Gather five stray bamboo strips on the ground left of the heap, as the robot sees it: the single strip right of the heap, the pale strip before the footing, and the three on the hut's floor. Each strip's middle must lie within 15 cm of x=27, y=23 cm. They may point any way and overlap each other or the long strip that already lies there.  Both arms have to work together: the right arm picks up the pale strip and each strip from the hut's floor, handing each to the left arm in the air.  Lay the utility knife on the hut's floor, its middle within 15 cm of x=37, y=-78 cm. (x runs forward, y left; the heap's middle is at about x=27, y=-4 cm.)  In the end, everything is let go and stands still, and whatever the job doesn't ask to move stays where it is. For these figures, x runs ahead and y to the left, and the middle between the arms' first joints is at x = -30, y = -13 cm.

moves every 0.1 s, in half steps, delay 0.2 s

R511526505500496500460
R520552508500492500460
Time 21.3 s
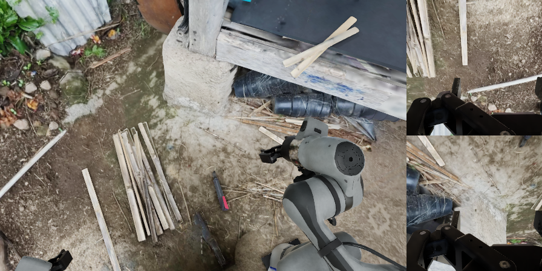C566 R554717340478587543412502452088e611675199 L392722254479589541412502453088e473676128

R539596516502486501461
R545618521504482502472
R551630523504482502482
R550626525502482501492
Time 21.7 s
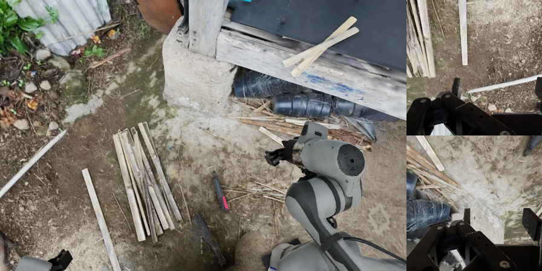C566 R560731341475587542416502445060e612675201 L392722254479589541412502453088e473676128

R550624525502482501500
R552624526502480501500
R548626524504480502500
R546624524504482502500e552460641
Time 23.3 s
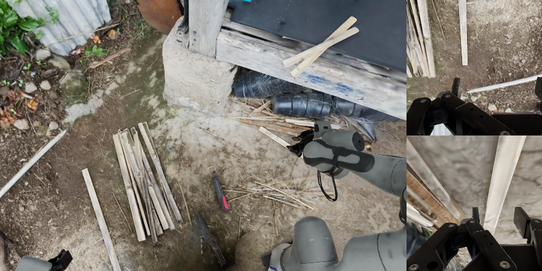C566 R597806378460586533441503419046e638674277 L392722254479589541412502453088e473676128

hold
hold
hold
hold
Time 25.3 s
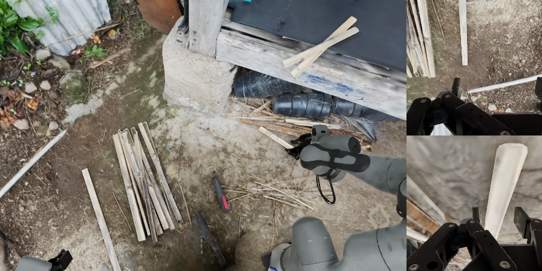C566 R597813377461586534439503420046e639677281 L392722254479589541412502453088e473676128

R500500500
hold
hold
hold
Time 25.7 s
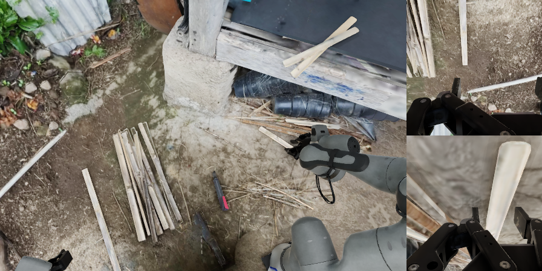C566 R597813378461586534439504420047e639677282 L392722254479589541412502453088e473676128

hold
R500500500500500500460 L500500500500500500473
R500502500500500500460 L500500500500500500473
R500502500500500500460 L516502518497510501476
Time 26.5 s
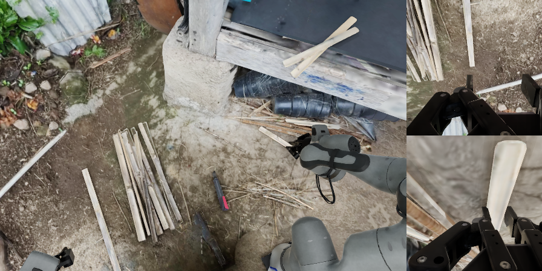C566 R597812378460585534440504420023e639676280 L397722258482589542407499463060e469674129

R457440400 L574510587492546503500
R429442388500496500490 L572510582492546503500
R423438403503492499490 L574510583492546503500
R409432432500482500490 L575510585492546503500
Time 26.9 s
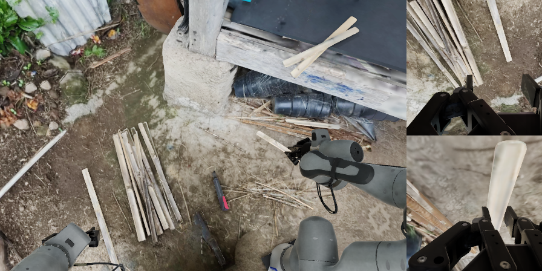C566 R590800364460586533440503420023e634667267 L413725275494591540400494497060e455664136

R401430446497474501490 L575512585492548503500
R395422465497470503490 L573510585492548503500
R395422471499470502490 L573508585492546503500
R393424471499470502490 L573510585490546502500
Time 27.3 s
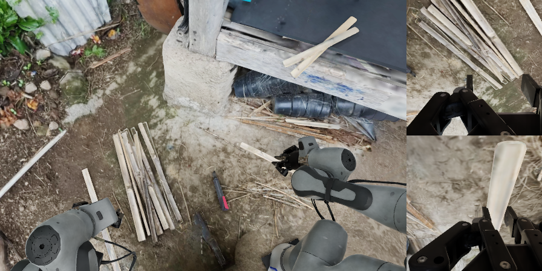C566 R571786350455585527453503412023e629662249 L429728292504594535406492532060e445655152

R391426470497472501490 L573512585490546502500
R392424473497472501490 L571510584490546502500
R390424474497470501490 L574510583490548502500
R388426473497470503490e525514545 L578510578490548502500
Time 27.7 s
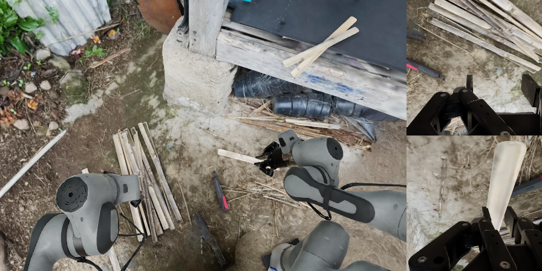C566 R549771344450585516474503403023e632665243 L444730309511596527423492563060e441649173

R390426472497470503490e518510555 L581510577492546503500
R392424473497470503490 L590512564491546505500
R392424473497470501490 L596512551490546504500
R413440479497478501490 L604514532490546504500
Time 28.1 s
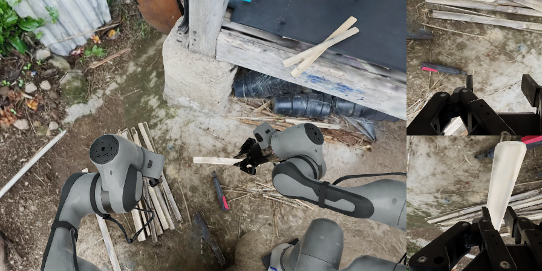C566 R526756338446584503497502400023e635667251 L461733324516597516449494586060e445649195

R434460486497484501490 L606516522490546502500
R472484495498492499490 L592542512493534501500
R492494499 L574568514496522500500
R503502503 L539566510500510500500
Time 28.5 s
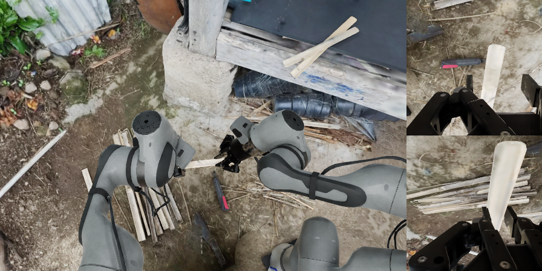C566 R510745334446584494512501401023e633665261 L482737330516599504481499598060e451653210

L519542506
L501510498
hold
hold
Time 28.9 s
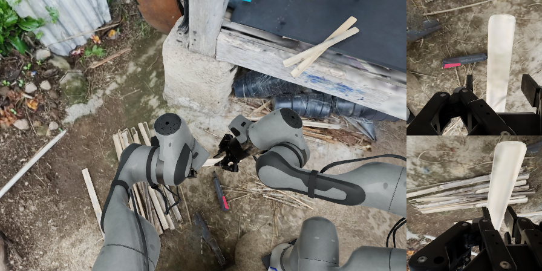C566 R510744334447584493513500401023e633665262 L490748332516599502488500599060e454656216

hold
hold
L502496496498498499460
L502494494498494499460
L502494496499496502460
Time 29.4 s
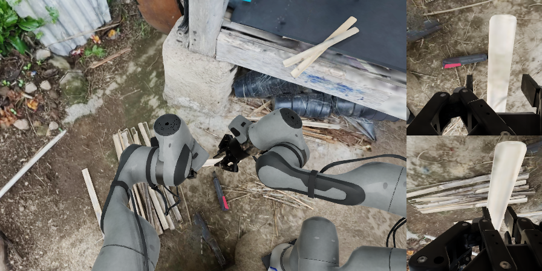C566 R510744334446584493513500401023e632665262 L490748332516599502487500599059e454656216

L501496498499498502460
L498500499499500502461
L498500499500500500470
L500500500500500500476
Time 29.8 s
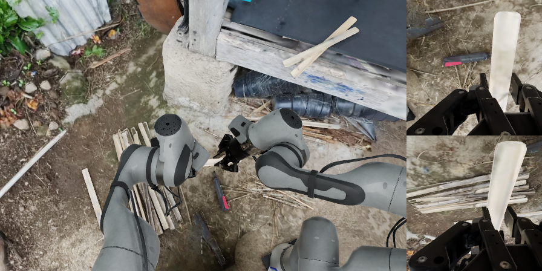C566 R509744334446584493513500401023e632665262 L490747331516599502485500599027e454655216

L500500500500500500477
R500500500500500500525 L500500500500500500477
R500500500500500500525
R521480502500500500525 L474514496
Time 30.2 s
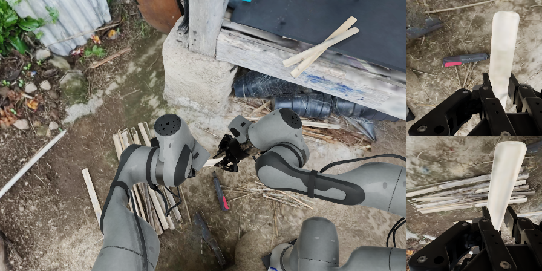C566 R509744334446584493513500401023e633665262 L490747331516599502485500599024e454655215

R542462504500500500517 L450526490
R583434509500522500507 L406540476500482500490
R606424510500542500500 L387540464501462498490
R620426509503554499500 L377540453503454499490
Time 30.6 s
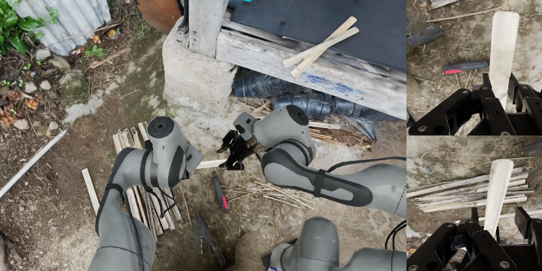C566 R515739336446584494509499400048e635668256 L483751330515599502482501598024e452655214

R616430507501558498500 L381538453502456501490
R613432510499558497500 L383538453502456501490
R611430509499556497500 L380538456502456501490
R615430511501556498500 L376538455502456501490
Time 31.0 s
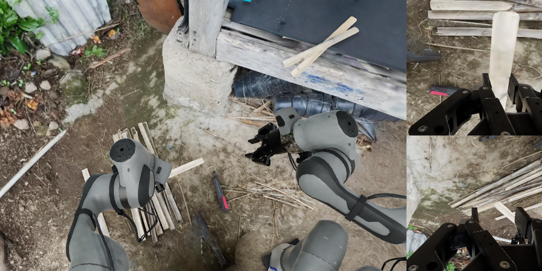C566 R539723339447583516470500405048e640677230 L458759321514599507452501588024e446651205

R615430511501558498500 L378538454499456502490
R613430510499558497500 L380538456499456502490
R612428512499558497500 L380538456502456501490
R612428512499558497500 L380536456502456501490
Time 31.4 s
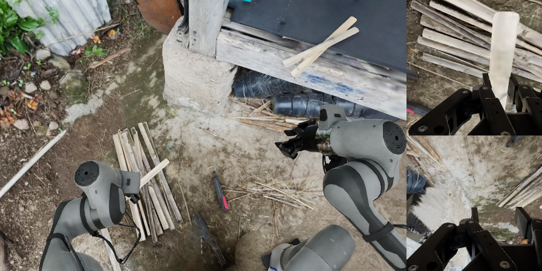C566 R563708342459583537433499426048e632681210 L432767311511599511426501567024e442650199

R613430515499558497500 L380536456502456501490
R615432515498558499500 L379536458499458502490
R616434518498558499500 L378540460499458502490
R620442519496556498500 L378542460500456500490
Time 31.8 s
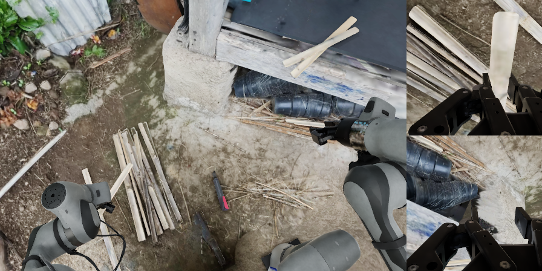C566 R587693346478584551408499462048e619679201 L406775301507599514408501539024e438650198

R621448522497558497500 L378540460502456501490
R625460528499558497500 L379540458502456501490
R627468529499558497500 L380542461500456500490
R629482534498558499500 L383554464500456500490
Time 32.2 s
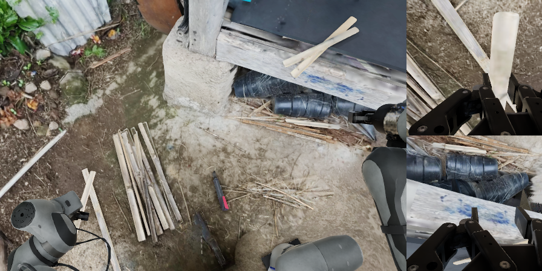C566 R612681350501584554400499504048e606670203 L381783292502599516400501507024e434652203

R629490539498558499500 L385564465499456502490
R628500542498558499500 L403588473499456502490
R629506543499558497500 L418602479500456500490
R628514542499554497500 L453590493502468501490
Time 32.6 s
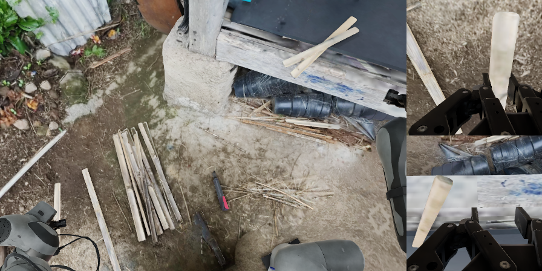C566 R639678357524585548411499546048e596659215 L357795283497599515403500474024e427657215

R626522541498550499500 L480564502502478501490
R597528527500528500500 L501530507502490501490
R568528518500506500500e499490545 L497520503
R525516502e496498509 L495516502
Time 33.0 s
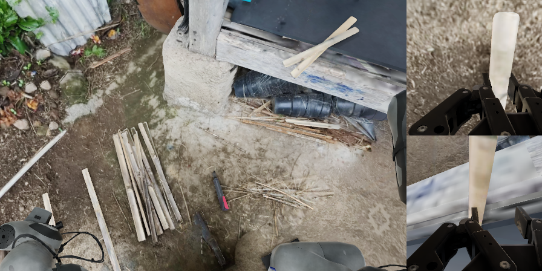C566 R666682365540585535434500575048e592651233 L349811281493599514411500455024e421666227

R510506498 L497512503
R492498503 L498504504
R496498500
hold
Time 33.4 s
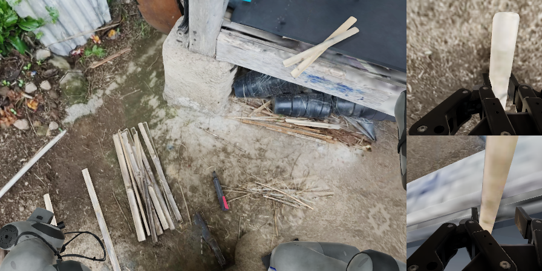C566 R672685367540585535435500576048e592650238 L349814281493599513411500454024e420667229

hold
hold
hold
hold
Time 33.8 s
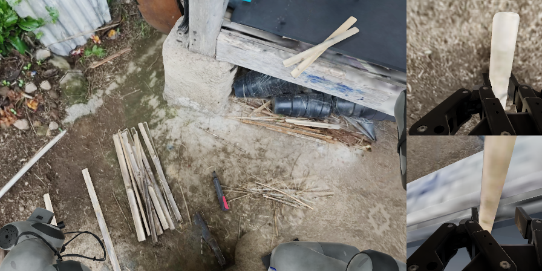C566 R672685367540585535435500576048e592650238 L349814281493599514411500454024e419667229

hold
R501506498 L500500500500500500514
R502512496 L500500500500500500511
R502514494500502500500 L500498500500500500511
R504514495 L500496500
R504512495 L500494500
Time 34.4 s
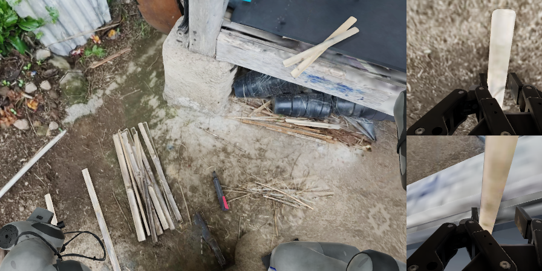C566 R672687366540585534435500576048e592650238 L349814281493599514411500454033e419668229

R502512496 L501494498
R502512496 L501490498
R502514496 L502486496
R503516499 L503484497
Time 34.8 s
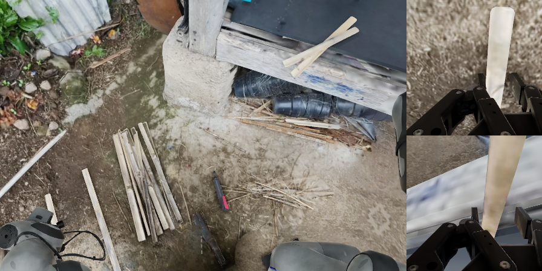C566 R672689366540585534435500576048e592650237 L348813281493599514411500454035e420667229

R503512499 L503484497
R501508498 L503484497
R501506498 L503484497
R501508498 L503490497
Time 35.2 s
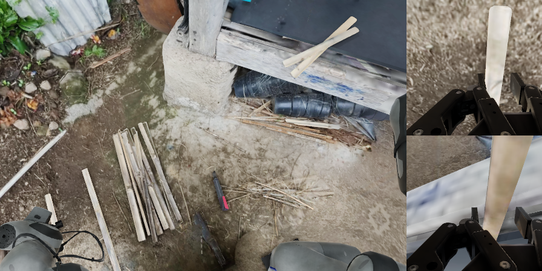C566 R672692366540585534435500576048e592650237 L348811281493599514411500454035e420666227

R503508499 L502498496
R503510499 L502500496
R503510499
R500512500
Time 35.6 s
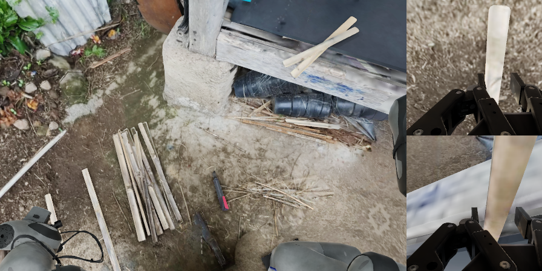C566 R672693366540585534435500576048e592650237 L348809281493599514411500454035e421665227

R500514500
R500500500 L500500500
hold
hold
